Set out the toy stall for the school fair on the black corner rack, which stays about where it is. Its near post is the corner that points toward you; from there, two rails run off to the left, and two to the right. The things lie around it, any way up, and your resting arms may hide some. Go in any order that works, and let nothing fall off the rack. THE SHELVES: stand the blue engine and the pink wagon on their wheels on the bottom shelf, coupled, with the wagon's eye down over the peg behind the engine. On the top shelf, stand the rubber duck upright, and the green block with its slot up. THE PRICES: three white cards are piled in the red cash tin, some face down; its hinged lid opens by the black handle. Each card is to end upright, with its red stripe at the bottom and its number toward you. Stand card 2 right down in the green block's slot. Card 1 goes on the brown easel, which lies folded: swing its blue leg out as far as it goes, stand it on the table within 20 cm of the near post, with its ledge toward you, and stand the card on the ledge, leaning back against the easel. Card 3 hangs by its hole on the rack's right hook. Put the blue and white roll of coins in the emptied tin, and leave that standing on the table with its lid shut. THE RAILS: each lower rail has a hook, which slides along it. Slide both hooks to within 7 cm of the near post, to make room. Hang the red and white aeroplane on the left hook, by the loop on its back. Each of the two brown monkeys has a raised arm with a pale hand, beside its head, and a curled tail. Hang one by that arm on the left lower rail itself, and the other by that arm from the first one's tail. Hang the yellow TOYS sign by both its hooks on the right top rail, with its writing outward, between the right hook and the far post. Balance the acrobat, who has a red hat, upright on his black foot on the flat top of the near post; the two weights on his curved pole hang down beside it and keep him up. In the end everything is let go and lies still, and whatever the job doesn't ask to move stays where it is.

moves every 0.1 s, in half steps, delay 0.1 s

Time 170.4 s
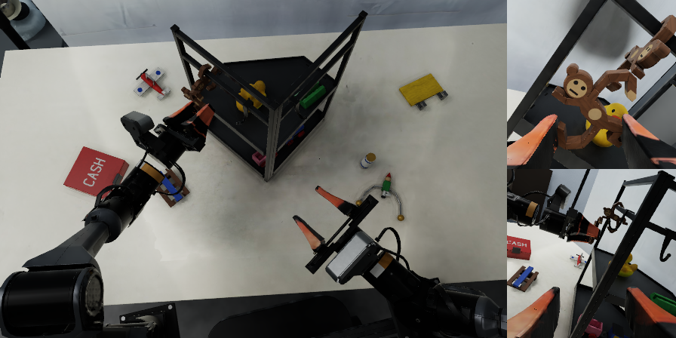C572 R526652286430511571563463568058 L478656338558500581565441453052

L516508512
L516504512
L512506507
L509510503
L508510500
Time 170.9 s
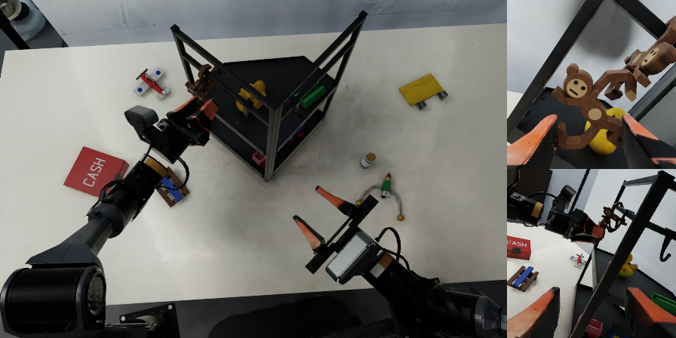C572 R526652286430511571563463568058 L479656340558501581566441453052

L508510500
L508510500
L506510500
L506508500
L504506501
L502504501
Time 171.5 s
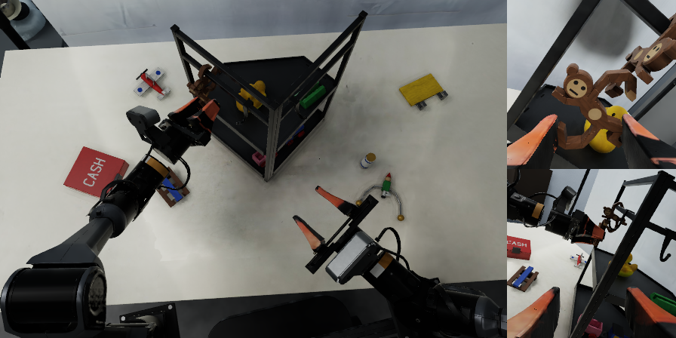C572 R526652286430511571563463568058 L480656340558502581565440454052

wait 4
L504500499
L508498500499500496500
L511496503
L510496505
L509496508
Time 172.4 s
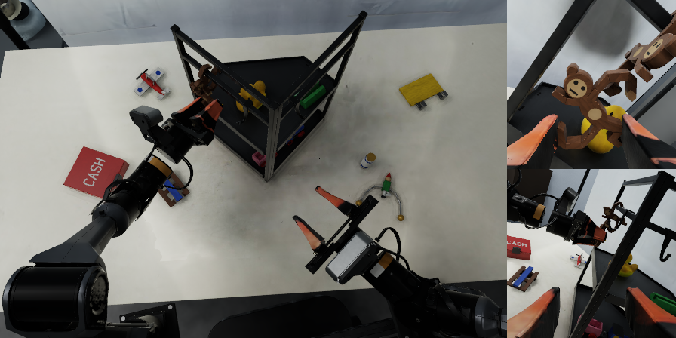C572 R526652286430511571563463568058 L482656340559502581564439455052

L507498508
L507502508
L507504508
L507506508
L509506508499500498500
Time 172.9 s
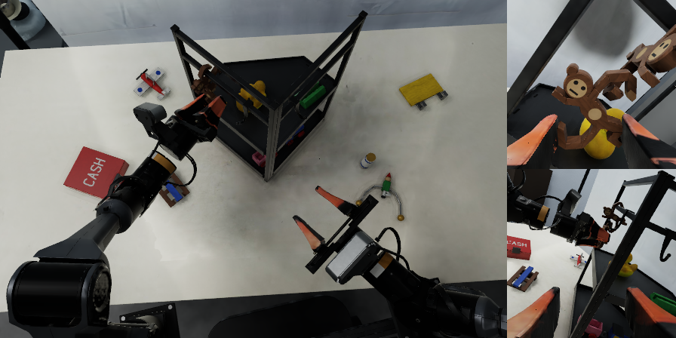C572 R526652286430511571563463568058 L483657342559502581564438455052

L508504506497500497500
L507504504496500495500
L507502502496502493500
L505504503495500491500
L505502503496500495500
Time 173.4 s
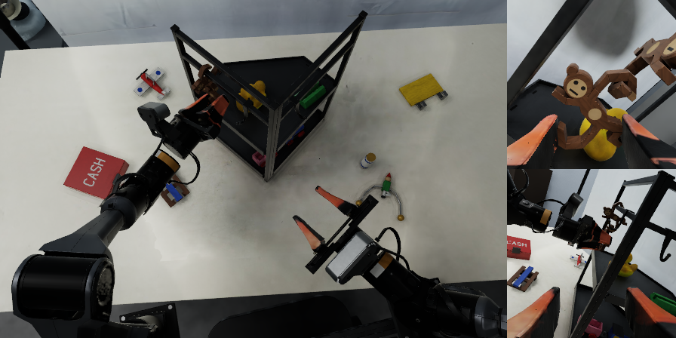C572 R526652286430511571563463568058 L484658343559502581562434457052

L504500501
hold
hold
hold
L500500500500500500519
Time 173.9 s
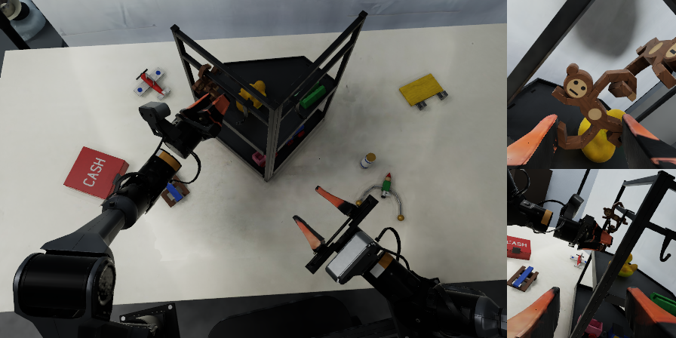C572 R526652286430511571563463568058 L485658343559502581561433458052

L500500500500500500519
L500500500500500500511
hold
hold
hold
